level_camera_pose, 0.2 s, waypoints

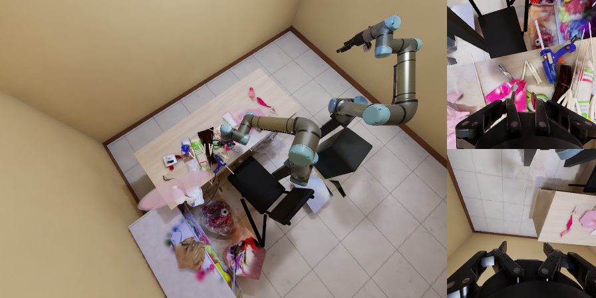R 818 1014 1056, -34 87 36, -72 0 -69, 87. L 19 1362 464, 0 100 -1, -90 0 -43, 40. Camera 1449, 0 95 30, 100 0 0
R705753514466587536428500431087 L505841366500600499410500457040

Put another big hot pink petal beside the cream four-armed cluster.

L506852363500600499409499459040
